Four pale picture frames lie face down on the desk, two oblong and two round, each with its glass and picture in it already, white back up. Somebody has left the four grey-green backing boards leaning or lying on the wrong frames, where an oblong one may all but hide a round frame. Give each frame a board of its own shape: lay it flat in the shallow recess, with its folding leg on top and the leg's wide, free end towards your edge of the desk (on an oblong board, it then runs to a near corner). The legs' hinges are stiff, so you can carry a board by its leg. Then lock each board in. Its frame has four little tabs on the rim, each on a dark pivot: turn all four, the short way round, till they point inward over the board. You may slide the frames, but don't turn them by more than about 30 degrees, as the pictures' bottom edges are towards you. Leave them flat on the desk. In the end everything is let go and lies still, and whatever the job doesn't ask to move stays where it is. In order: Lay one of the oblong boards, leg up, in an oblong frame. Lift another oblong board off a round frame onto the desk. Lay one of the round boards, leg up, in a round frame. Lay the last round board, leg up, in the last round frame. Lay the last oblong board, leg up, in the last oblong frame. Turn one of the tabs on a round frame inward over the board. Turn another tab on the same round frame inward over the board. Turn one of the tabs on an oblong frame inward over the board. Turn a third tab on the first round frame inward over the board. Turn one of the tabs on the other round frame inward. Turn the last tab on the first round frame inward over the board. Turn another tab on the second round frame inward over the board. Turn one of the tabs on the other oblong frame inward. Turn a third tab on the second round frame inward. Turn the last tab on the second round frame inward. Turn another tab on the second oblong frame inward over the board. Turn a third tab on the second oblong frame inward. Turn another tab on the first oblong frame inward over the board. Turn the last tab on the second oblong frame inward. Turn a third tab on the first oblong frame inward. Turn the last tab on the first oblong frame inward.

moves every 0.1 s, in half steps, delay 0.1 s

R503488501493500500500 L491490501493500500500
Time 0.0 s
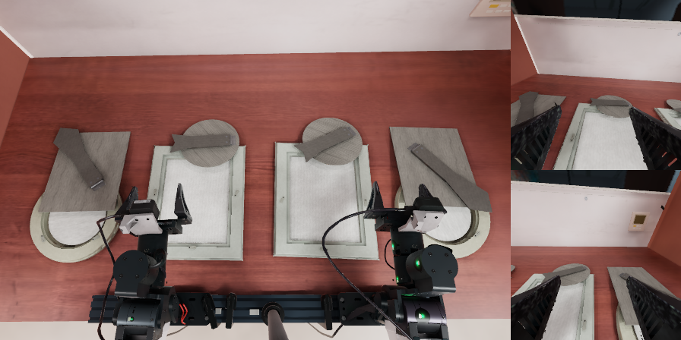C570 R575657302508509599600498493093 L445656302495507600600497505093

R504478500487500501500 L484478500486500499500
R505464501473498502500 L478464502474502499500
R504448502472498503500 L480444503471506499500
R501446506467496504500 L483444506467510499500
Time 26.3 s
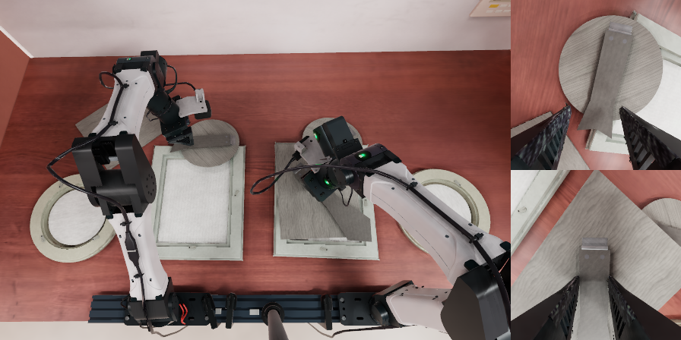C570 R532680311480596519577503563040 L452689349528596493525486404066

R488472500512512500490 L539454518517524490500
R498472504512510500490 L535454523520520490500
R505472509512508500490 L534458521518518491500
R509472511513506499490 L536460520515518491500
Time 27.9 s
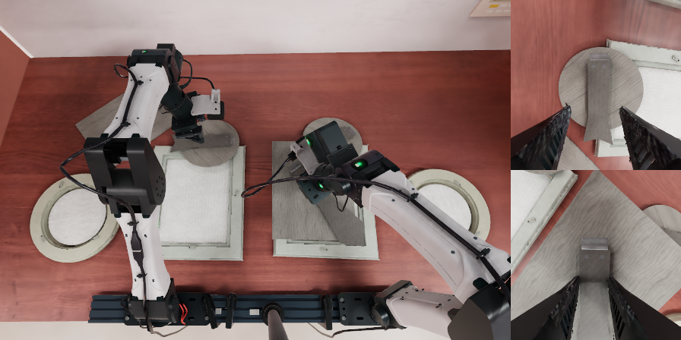C570 R529676310481595525580501559040 L462684349531595492505490401066

L499494503
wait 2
L497514495497498502500
L495528489490498503500
L497542483485496502500
L497552480480496503500
L496560479479496504500
L496566479479496504500
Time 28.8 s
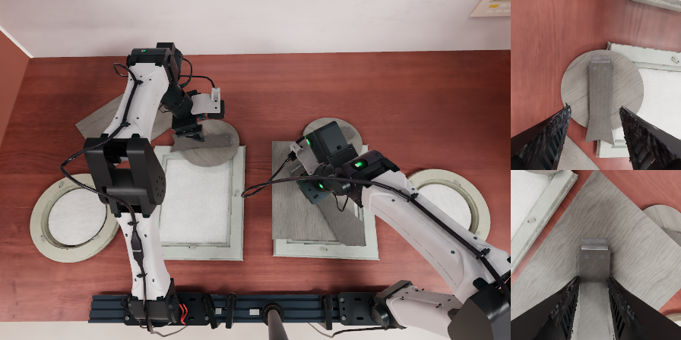C570 R529676310481595525580501559040 L462684349532595492505490401066

L496556479480496503500
L496552482483496503500
L497554483485496502500
L497558483485496502500
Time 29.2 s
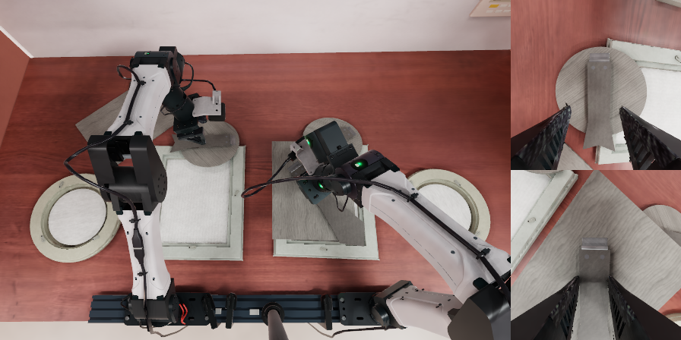C570 R529676310481595525580501560040 L462687349531594490505488401066

L496556482485496502500
L496556482485496502500
L496556482485496502500
L496552482485496502500
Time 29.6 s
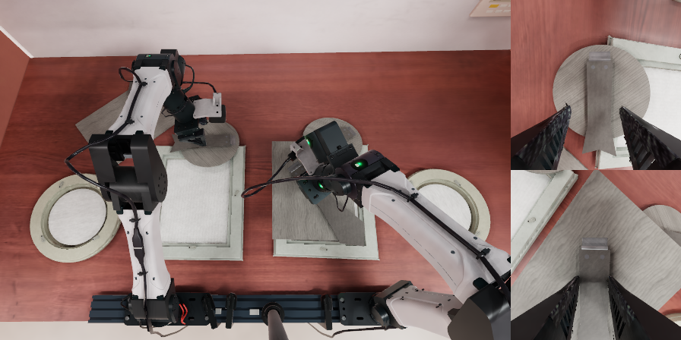C570 R529676310481595525580501560040 L462689349531594490505487401066

L496548482485496502500
L496544482486496504500
L497544483486496504500
L496544482486496504500
L496544482486496504500
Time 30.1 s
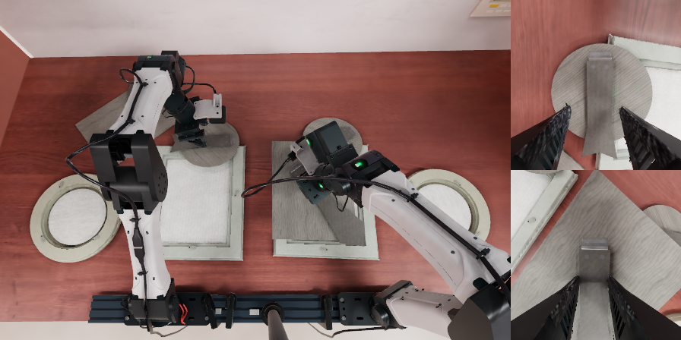C570 R529676310481595525580501560040 L462690348531594489505487401066

L495536484488498503500
L497522490492498502500
L496506498
hold
